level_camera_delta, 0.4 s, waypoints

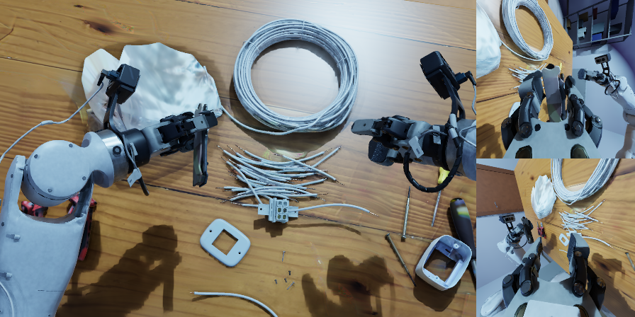R 194 808 328, -66 64 39, 63 76 -16, 50. L -56 827 355, 78 39 48, 47 -88 -6, 40. Camera 1029, 0 94 34, 100 0 0

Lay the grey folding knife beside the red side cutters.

R572543496486504450501 L440546466504504551460
